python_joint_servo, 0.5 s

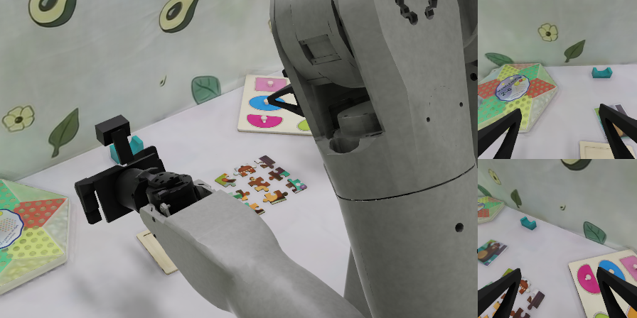R joints 23 -9 -1 119 4 -24 29, 477 -156 150, 81 46 -37, 50 -86 4, 89. L joints -31 4 2 -126 5 26 0, 442 242 155, 93 -1 -37, -1 -100 1, 89. Camera -329 611 823, 61 -51 -61, -64 -77 0
right.servo_j([0.404, -0.155, -0.009, 2.080, 0.069, -0.422, 0.500])
right.gripper.move(0.089)
left.servo_j([-0.547, 0.068, 0.033, -2.192, 0.087, 0.460, 0.002])
left.gripper.move(0.089)

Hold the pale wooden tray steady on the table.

right.servo_j([0.252, -0.294, 0.059, 1.953, 0.221, -0.382, 0.996])
left.servo_j([-0.550, 0.070, 0.037, -2.191, 0.090, 0.456, 0.005])
